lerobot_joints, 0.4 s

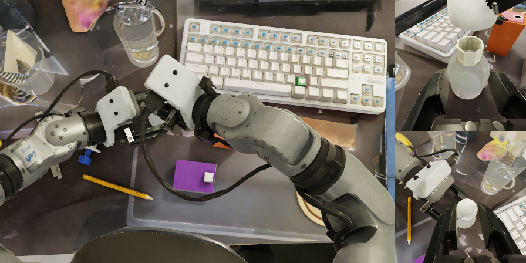R joints -57 -22 41 -11 50 61 3, 288 83 119, 31 71 -63, 92 -39 0, 27. L joints -36 64 -70 12 -53 -22 -20, 286 89 38, 47 -79 -39, -86 -51 -1, 49. Camera 100 0 729, 23 3 -97, 14 -99 0
{"right_j1.pos": -57.5, "right_j2.pos": -22.3, "right_j3.pos": 40.8, "right_j4.pos": -11.0, "right_j5.pos": 50.1, "right_j6.pos": 61.2, "right_j7.pos": 2.6, "right_grip.pos": 34, "left_j1.pos": -36.3, "left_j2.pos": 64.3, "left_j3.pos": -69.8, "left_j4.pos": 11.9, "left_j5.pos": -53.0, "left_j6.pos": -22.1, "left_j7.pos": -20.4, "left_grip.pos": 62}

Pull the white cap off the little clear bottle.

{"right_j1.pos": -57.1, "right_j2.pos": -22.5, "right_j3.pos": 40.3, "right_j4.pos": -12.0, "right_j5.pos": 50.6, "right_j6.pos": 61.9, "right_j7.pos": 2.3, "right_grip.pos": 0, "left_j1.pos": -36.2, "left_j2.pos": 64.0, "left_j3.pos": -69.7, "left_j4.pos": 11.8, "left_j5.pos": -53.0, "left_j6.pos": -22.2, "left_j7.pos": -20.4, "left_grip.pos": 10}
